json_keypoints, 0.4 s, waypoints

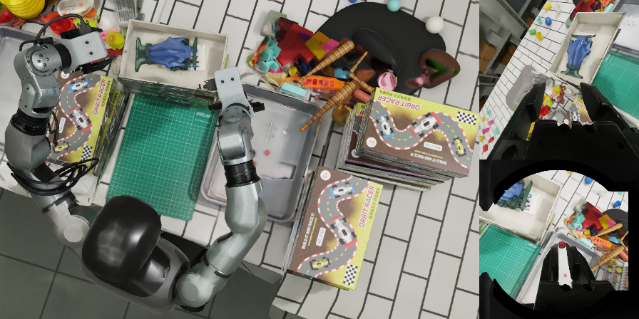R 409 -37 204, 57 27 -78, 57 -81 14, 12. L 368 247 276, 63 -29 -72, -70 -61 -37, 54. Camera 143 -160 1256, 13 5 -99, 41 -91 0
{"right": {"points": [341.0, -68.5, 298.1, 399.9, -23.7, 202.3, 417.9, -49.5, 206.6]}, "left": {"points": [292.0, 281.2, 362.0, 342.1, 223.9, 262.0, 394.0, 269.3, 289.7]}}

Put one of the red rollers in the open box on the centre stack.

{"right": {"points": [340.9, 4.4, 289.6, 425.3, 46.8, 214.9, 432.4, 28.1, 215.0]}, "left": {"points": [291.9, 281.1, 362.0, 341.8, 223.8, 261.9, 394.0, 269.3, 289.7]}}
